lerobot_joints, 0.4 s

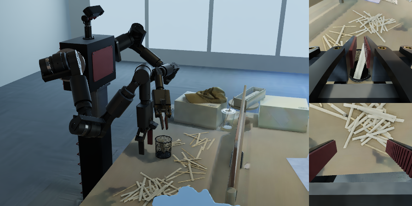R joints -69 60 127 -110 45 143 16, 446 -434 181, 0 2 -100, -1 -100 -2, 86. L joints 31 83 -26 -94 -21 50 -51, 436 -149 172, 36 -73 -58, -86 -50 8, 14. Camera 943 -1675 885, -32 88 -34, 94 35 0
{"right_j1.pos": -69.1, "right_j2.pos": 60.5, "right_j3.pos": 126.6, "right_j4.pos": -110.1, "right_j5.pos": 45.4, "right_j6.pos": 142.5, "right_j7.pos": 16.0, "right_grip.pos": 100, "left_j1.pos": 31.2, "left_j2.pos": 82.6, "left_j3.pos": -26.0, "left_j4.pos": -93.7, "left_j5.pos": -21.3, "left_j6.pos": 50.2, "left_j7.pos": -50.8, "left_grip.pos": 16}

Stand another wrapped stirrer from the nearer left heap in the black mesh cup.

{"right_j1.pos": -69.1, "right_j2.pos": 60.5, "right_j3.pos": 126.6, "right_j4.pos": -110.1, "right_j5.pos": 45.4, "right_j6.pos": 142.5, "right_j7.pos": 16.0, "right_grip.pos": 100, "left_j1.pos": 27.0, "left_j2.pos": 84.7, "left_j3.pos": -31.7, "left_j4.pos": -100.6, "left_j5.pos": -25.6, "left_j6.pos": 70.9, "left_j7.pos": -62.6, "left_grip.pos": 13}
